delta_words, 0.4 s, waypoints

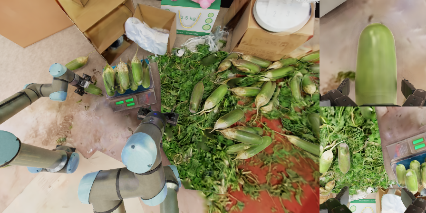R -45 600 98, 9 88 48, -98 0 18, 87. L -605 992 330, 0 100 0, -36 -1 -93, 88. Camera 1029, -8 98 18, 100 8 0

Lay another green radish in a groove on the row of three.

R open 1 L down 5 close 40
